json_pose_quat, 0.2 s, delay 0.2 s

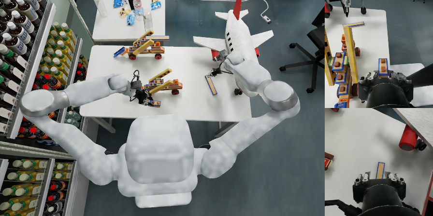R 558 -382 106, 25 16 -95, 40 -92 -5, 47. L 372 18 144, -13 -53 -84, -99 10 9, 31. Camera -27 -25 1216, 32 -1 -95, -6 -100 -1
{"right": {"position": [0.558, -0.382, 0.106], "rotation": [0.052, -0.969, -0.198, -0.142], "gripper": 0.047}, "left": {"position": [0.372, 0.018, 0.144], "rotation": [0.238, 0.651, -0.704, 0.159], "gripper": 0.031}}

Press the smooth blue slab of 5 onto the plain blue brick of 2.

{"right": {"position": [0.560, -0.391, 0.087], "rotation": [0.027, -0.981, -0.144, -0.130], "gripper": 0.048}, "left": {"position": [0.371, 0.017, 0.144], "gripper": 0.000}}
